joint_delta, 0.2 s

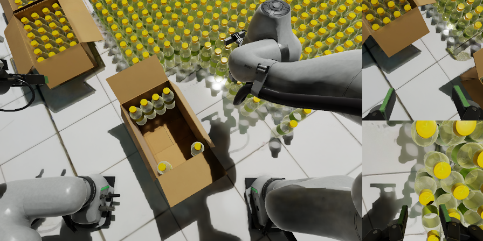R joints 13 -6 3 -138 0 132 -12, 459 -259 207, -1 -1 -100, 50 -87 0, 54. L joints 5 -63 7 -161 2 127 10, 349 446 403, 48 1 -88, 1 -100 0, 91. Camera 59 -45 929, 28 4 -96, 1 -100 -4

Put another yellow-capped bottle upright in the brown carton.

R495504500508498498498501
